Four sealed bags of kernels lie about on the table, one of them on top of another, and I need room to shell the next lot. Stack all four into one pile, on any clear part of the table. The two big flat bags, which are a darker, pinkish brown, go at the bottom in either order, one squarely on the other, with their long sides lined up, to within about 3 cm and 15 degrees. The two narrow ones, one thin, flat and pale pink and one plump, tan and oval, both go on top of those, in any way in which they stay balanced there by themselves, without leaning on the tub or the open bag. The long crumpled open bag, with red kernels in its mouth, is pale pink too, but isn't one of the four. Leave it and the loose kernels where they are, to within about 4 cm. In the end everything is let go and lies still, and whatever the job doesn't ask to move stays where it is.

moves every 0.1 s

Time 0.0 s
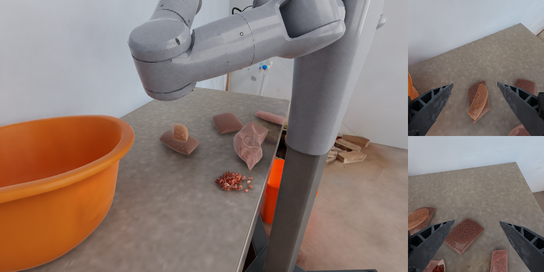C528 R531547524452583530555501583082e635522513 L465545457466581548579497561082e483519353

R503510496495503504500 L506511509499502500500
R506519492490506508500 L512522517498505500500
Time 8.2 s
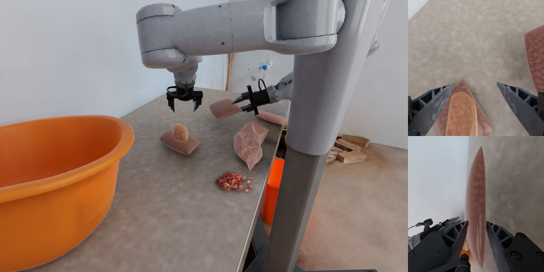C528 R534597502407536502536593500028e657529499 L479596477490591540598503518081e479512378

L485485434499500499500e501483435
L494485440e506485440
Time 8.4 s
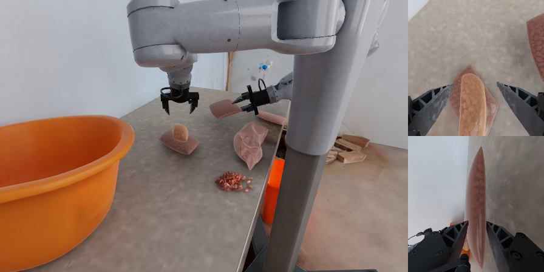C528 R534597502407536502536593500028e657529499 L477594467491591540598502517081e479509368

L500486450501500498500e510488448
L505489462e510492459
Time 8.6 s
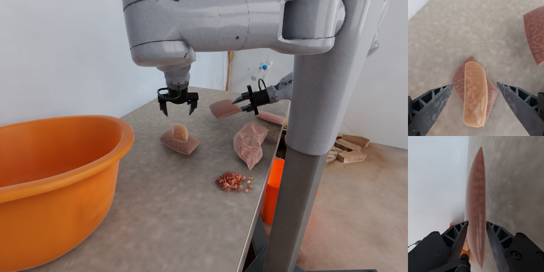C528 R534597502407536502536593500028e657529499 L477590455492591540598501517081e481507356

L504493477e508496476
L503497492e503499491
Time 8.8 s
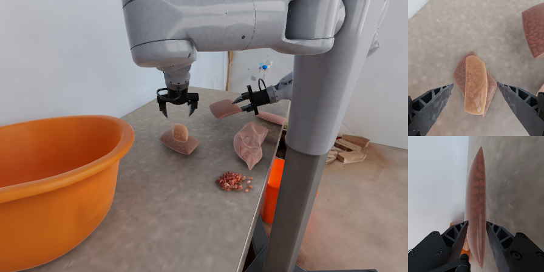C528 R534597502407536502536593500028e657529499 L477589451492591540598501518081e482506351

L502499499
hold
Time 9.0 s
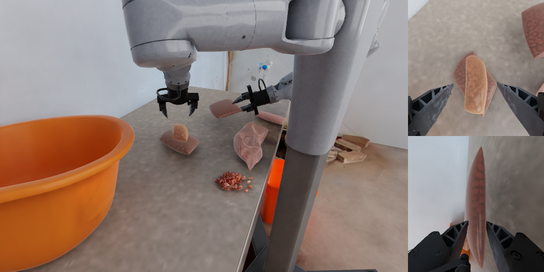C528 R534597502407536502536593500028e657529499 L477589451492591540598501518081e482506351

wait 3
L500511503
L500523505
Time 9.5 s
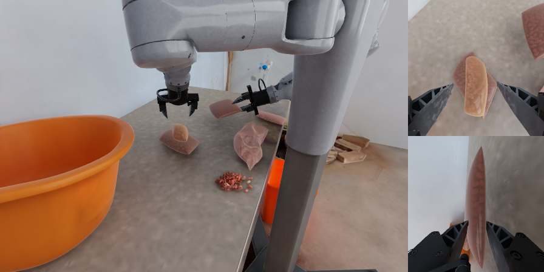C528 R534597502407536502536593500028e657529499 L477591452492591541598501518081e482506352

L500530505
L501531505
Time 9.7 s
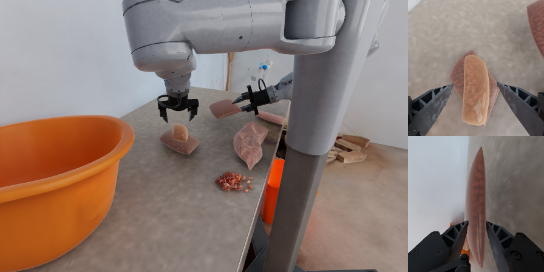C528 R534597502407536502536593500028e657529499 L477597453492591541598501518081e481508355

L500530506
L501531505
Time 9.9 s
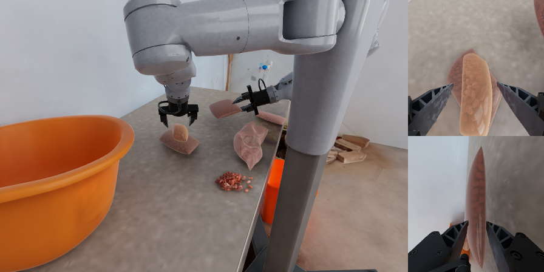C528 R534597502407536502536593500028e657529499 L477603455492591541598501518081e480510357

L501519503499500499460
L502508500499500499460e498498506
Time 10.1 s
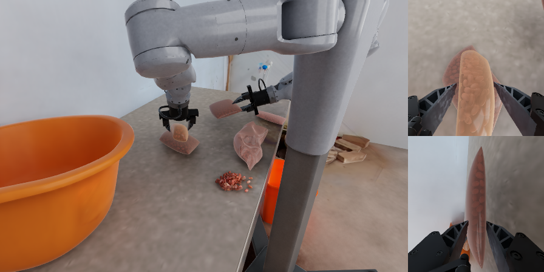C528 R534597502407536502536593500028e657529499 L477606455493591540598500518066e480511359

L500501500500500500460
L500500500500500500460
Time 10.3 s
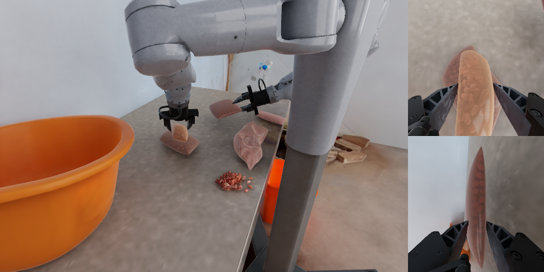C528 R534597502407536502536593500028e657529499 L477606455493591540598500518062e480510360

L500500500500500500460
L500500500500500500460
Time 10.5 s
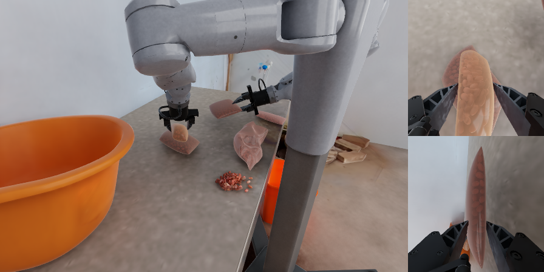C528 R534597502407536502536593500028e657529499 L477606455493591540598500518062e480510360

L498481499500500500460
L496462498
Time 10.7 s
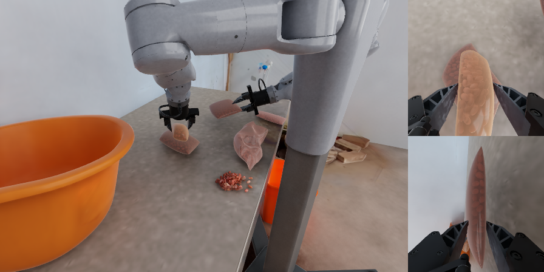C528 R534597502407536502536593500028e657529499 L478605453494592539598499517062e480510359

L488456498502496501490
L482462495502491501490
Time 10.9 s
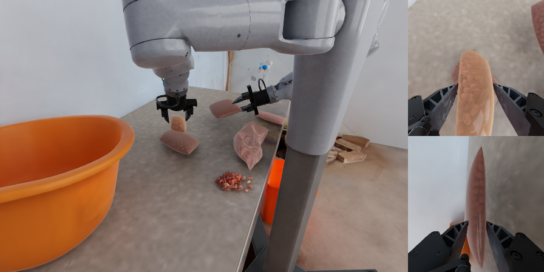C528 R534597502407536502536593500028e657529499 L475595452492592539598499521062e481506355

L478472488501487501490
L475475487501485501490
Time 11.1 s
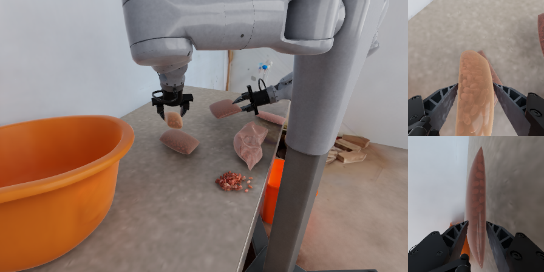C528 R534597502407536502536593500028e657529499 L471590449488592538595500531062e482505352

L474477485501484501490e505489485
L473477485502485501490e506488486
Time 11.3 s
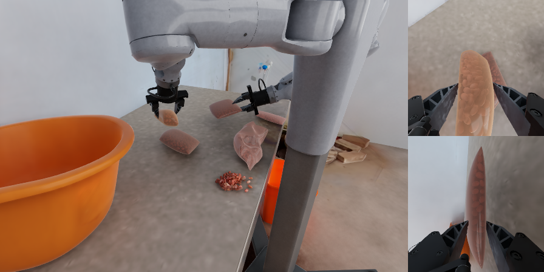C528 R534597502407536502536593500028e657529499 L467587447485592536592500539062e483504349

L472477485501485501490
L472478484501484501490
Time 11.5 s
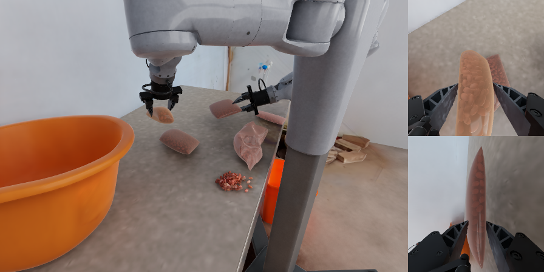C528 R534597502407536502536593500028e657529499 L462583443481592535587500549062e484502347

L483485492501490501490
L492492499501497501490
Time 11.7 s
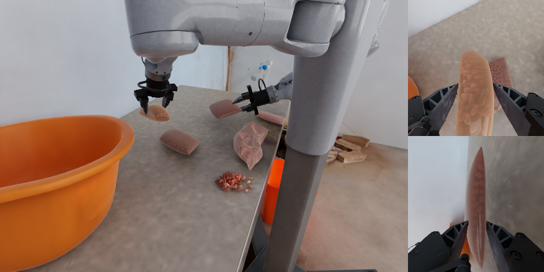C528 R534597502407536502536593500028e657529499 L458580441477592533583500556062e485501345

L498497502
L498497502
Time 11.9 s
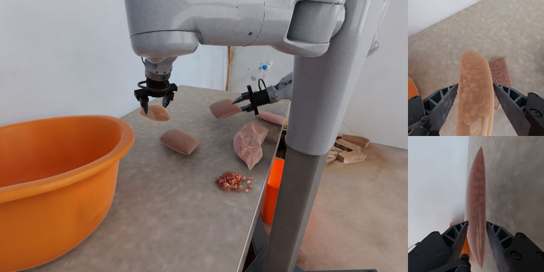C528 R534597502407536502536593500028e657529499 L458580441478592533583500556062e485501345

L498497502
L499497502
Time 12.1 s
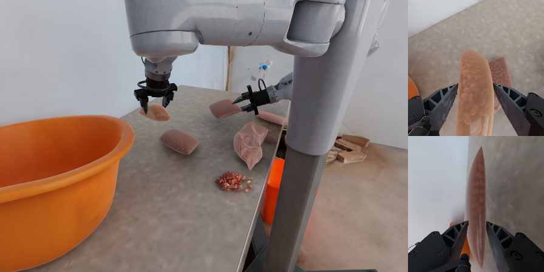C528 R534597502407536502536593500028e657529499 L458580441478592533583500556062e485501345

L499498501
hold
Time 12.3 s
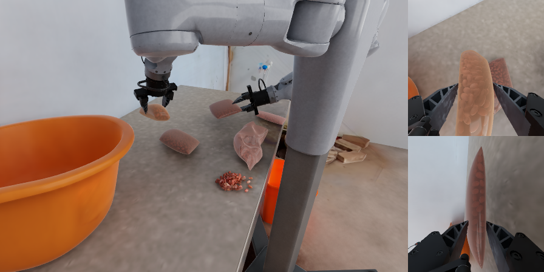C528 R534597502407536502536593500028e657529499 L457580441477591534583500556062e485501345

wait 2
R497501499e498503500
R487505494499497502490e491513499
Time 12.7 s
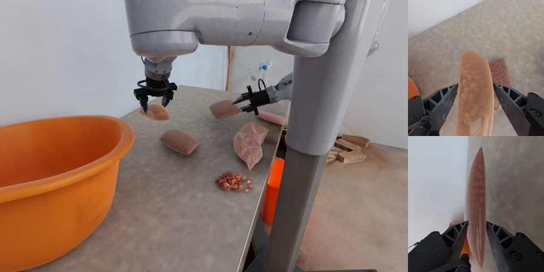C528 R533598502407536501536593500028e656531499 L457580441477591534583500556062e485501345

R472508485498493504490e481527499
R456509477498489506490e469537498
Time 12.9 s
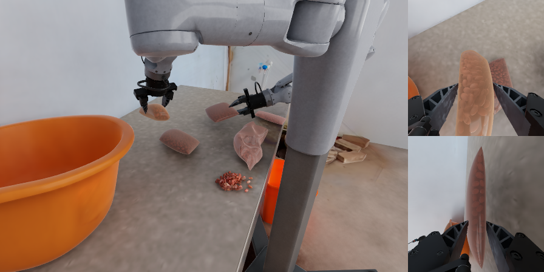C528 R530600499406535497535594500028e654534498 L457580441477591534583500556061e485501345

R443509466498486508490e457542497
R434507455498483508490e445542496
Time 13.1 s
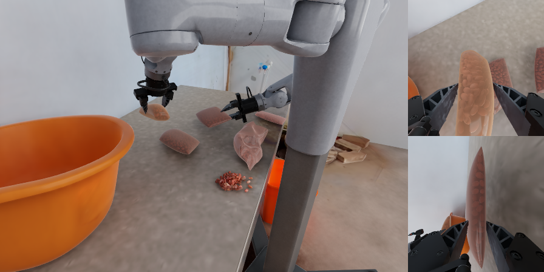C528 R520603493406531488531595503028e646542498 L457580441477591534583500556061e485501345

R430502445498481507490e438537495
R431497441500480506490e433530493
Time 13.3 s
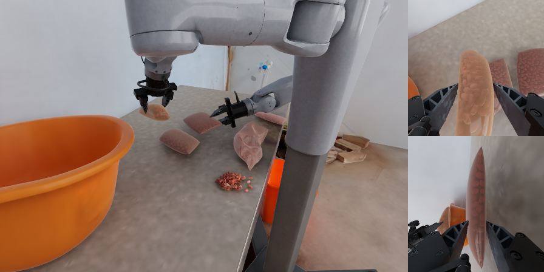C528 R504605479408526471526596507028e632551497 L457580441477591534583500556061e485501345

R438494440502479505490e434521492
R447492445503481504490e441513492
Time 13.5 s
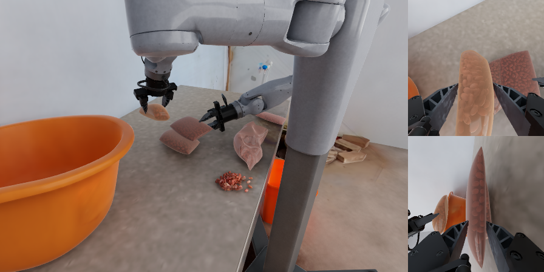C528 R493605468413525458522597512028e620555495 L457580441477591534583500556061e485501345

R460491456503486503490e452507493
R475492472501491502490e470502495
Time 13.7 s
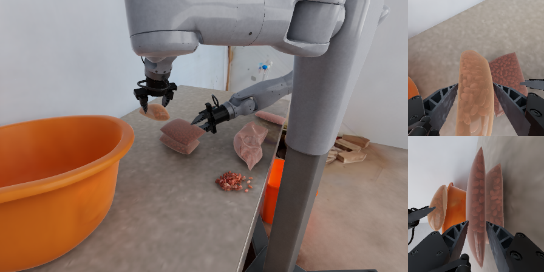C528 R488604461415525453520597515028e613556494 L457580441477591534583500556061e485501345

R488495489500496501490e486501498
R495498499
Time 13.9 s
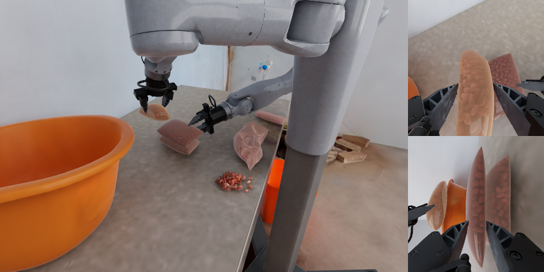C528 R485604458417524449519597516028e610556493 L457580441477591534583500556061e485501345

R498498501
R498497501
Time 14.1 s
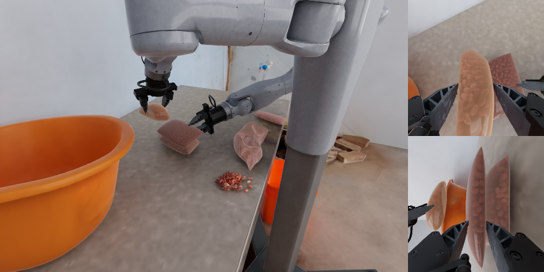C528 R485604458417524450519597516028e610556493 L457580441477591534583500556061e485501345

R498497501
R498497501
R499498500
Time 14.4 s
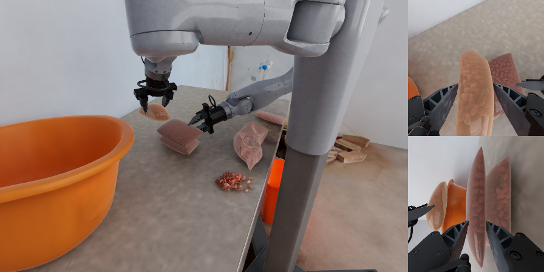C528 R485604458417524450518597516028e609556493 L457580441477591534583500556061e485501345

hold
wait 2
R499505500
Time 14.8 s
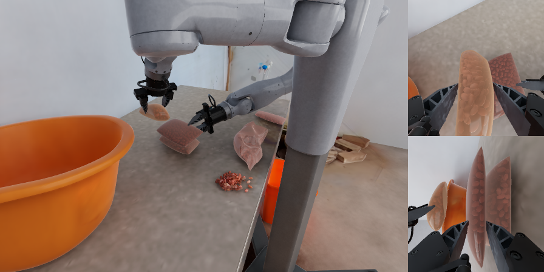C528 R485603458417524450518597516028e609556493 L457580441477591534583500556061e485501345

R499510500
R500507498501500500517
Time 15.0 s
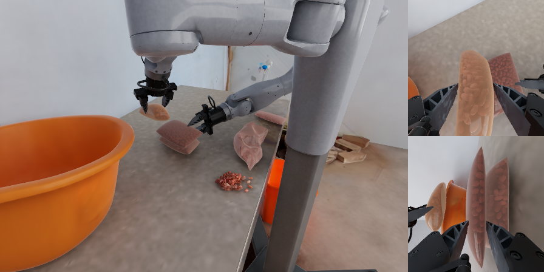C528 R484605459417524450518597516028e608556493 L457580441477591534583500556061e485501345

R500500497500500500517
R504499500500500500516
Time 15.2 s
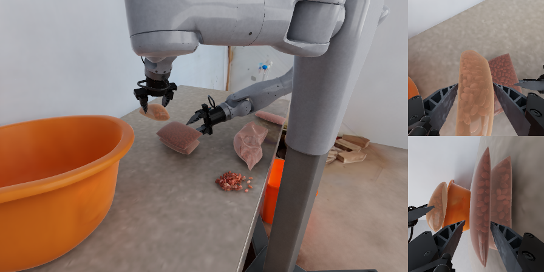C528 R484604458417523450517597516042e608557493 L457580441477591534583500556061e485501345

R508504504
R519506511501500498500
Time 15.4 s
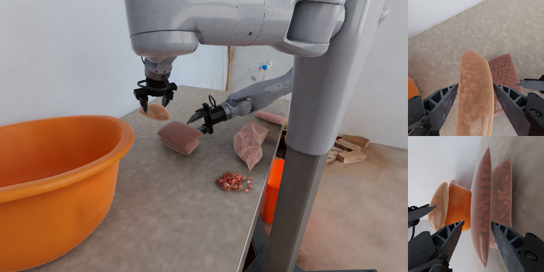C528 R485603459417522450517597516045e610556494 L457580441477591534583500556061e485501345

R525506514502500496500
R522507513502500496500
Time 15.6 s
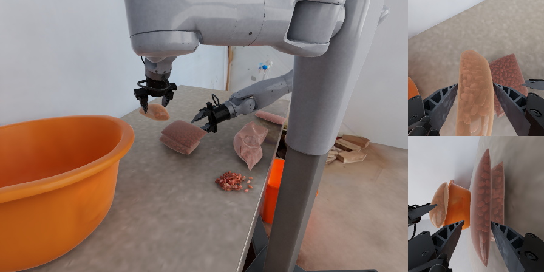C528 R490604462417525450518597517045e614555495 L457580441477591534583500556061e485501345

R522490512501500497537
R525474513501500498537
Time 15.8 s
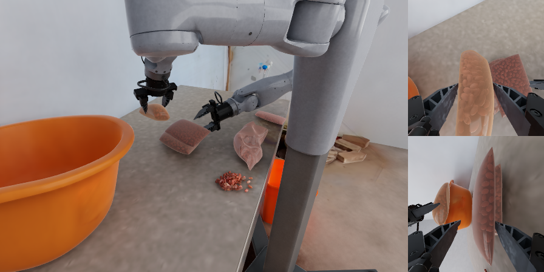C528 R493600463417525450520597517068e618553497 L457580441477591534583500556061e485501345

R518482511502500499524
R509498506501500499505
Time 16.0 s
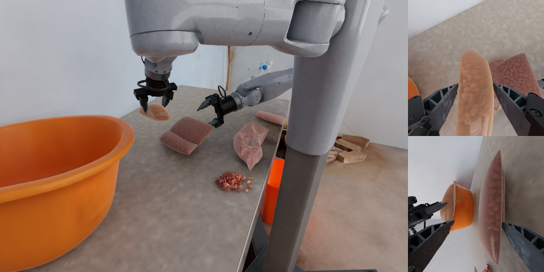C528 R496596466417526450520596517082e622550499 L457580441477591534583500556061e485501345

R503504501
R503504500
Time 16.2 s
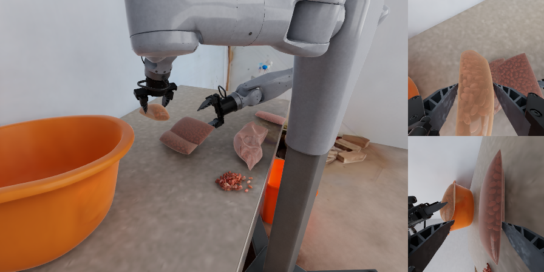C528 R496596465418526450520596517082e622550499 L457580441477591534583500556061e485501345

R502504500
R502504500
R502503500
R501503500
R501502501
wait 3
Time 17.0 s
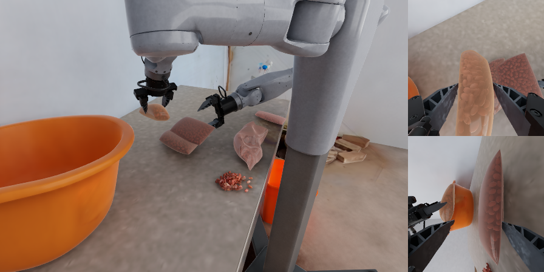C528 R497597466418526450520596517082e622550500 L457580441477591534583500556061e485501345

R501505500501500499483
R502509501501500499483
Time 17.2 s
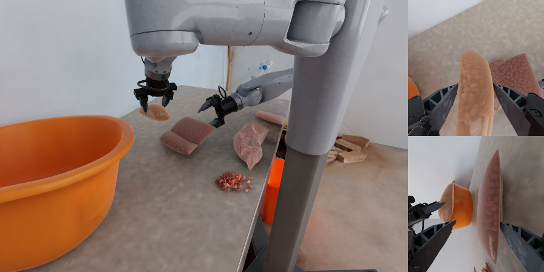C528 R497598466418527450521596518072e622550499 L457580441477591534583500556061e485501345

R502510501501500499474
R501509501501500499483
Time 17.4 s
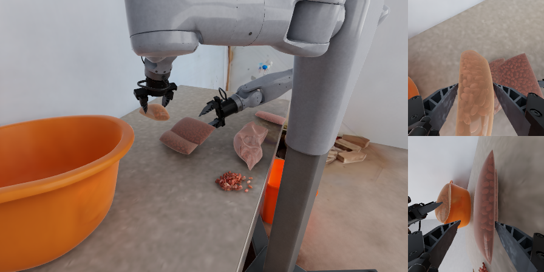C528 R498600466418529450522596519055e622550499 L457580441477591534583500556061e485501345

R501508500501500498475
R501508501501500498483
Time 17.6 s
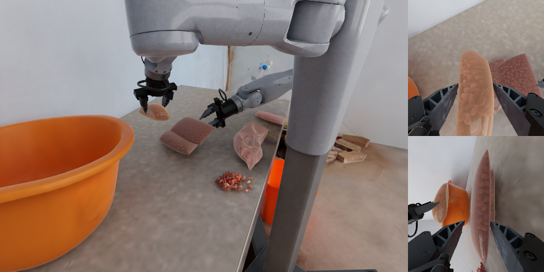C528 R498602467419531451524595520040e621551499 L457580441477591534583500556061e485501345

R501507501501500498460
R501506501501500498464
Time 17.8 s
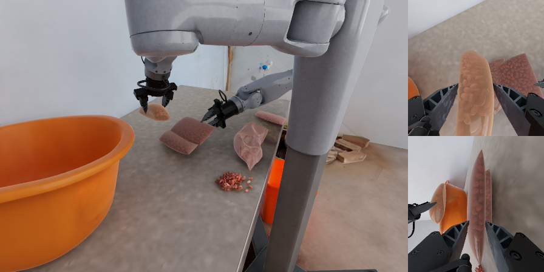C528 R498604467419532451525595520027e621551499 L457580441477591534583500556061e485501345

R490500493500500499474
R479496486500500500475
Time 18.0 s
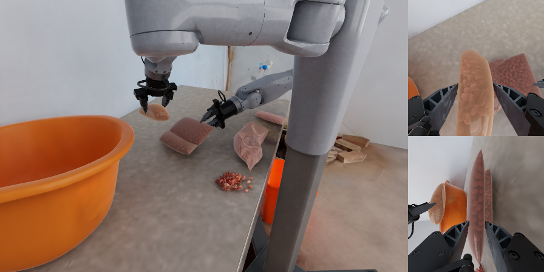C528 R496604466419532451526595520025e620551499 L457580441477591534583500556061e485501345

R471498480500500500476
R468500478500500500476
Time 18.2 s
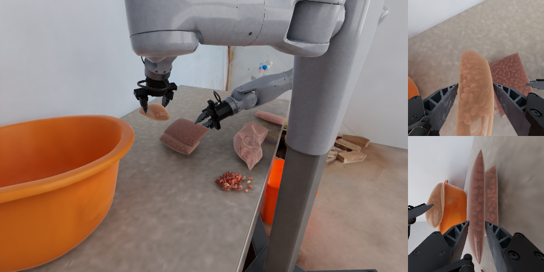C528 R490604462419533451526594520025e615553497 L457580441477591534583500556061e485501345

R473500481
R486503489500499501490
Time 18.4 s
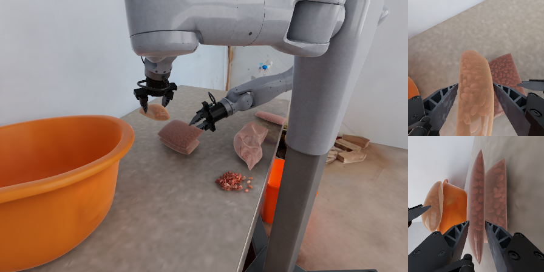C528 R486604459419532451526595520025e611554495 L457580441477591534583500556061e485501345

R496506497499499502490
R498506499502500496514
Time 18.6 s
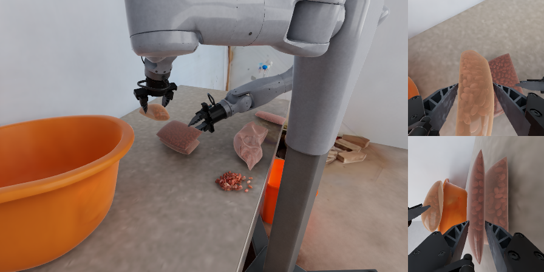C528 R485604458419532451525595520026e610555495 L457580441477591534583500556061e485501345

R497505498506500490514
R500508500509500487510
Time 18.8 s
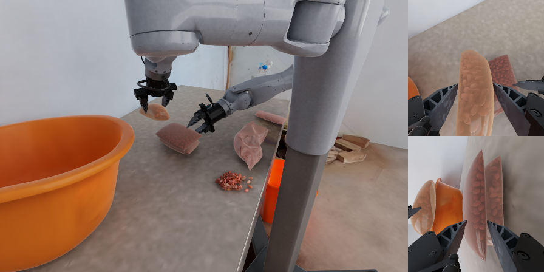C528 R485606458422541453533591524037e609554495 L457580441477591534583500556061e485501345

R502507502509500487500
R508508505507500490500
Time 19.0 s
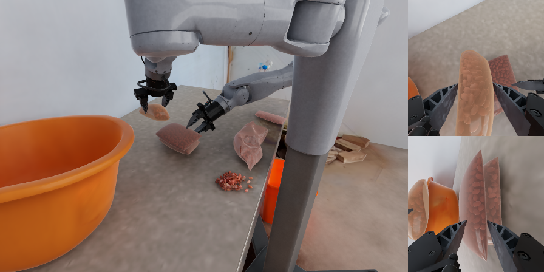C528 R485607458426550455540587529037e608553497 L457580441477591534583500556061e485501345

R513509507505499494500
R522507513501500498500
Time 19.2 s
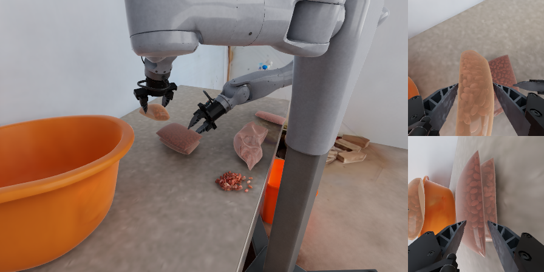C528 R488608460427552456542585531038e610552498 L457580441477591534583500556061e485501345

R526504517499500501500
R521503514
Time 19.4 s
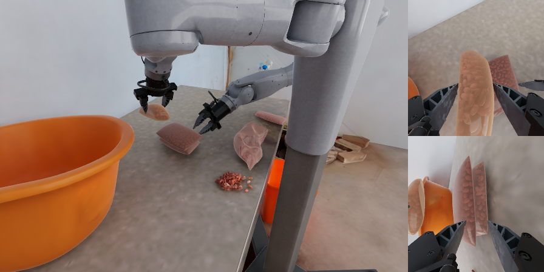C528 R493609463427552455542585531038e614551499 L457580441477591534583500556061e485501345

R516482511497500505512
R516461510494500511512
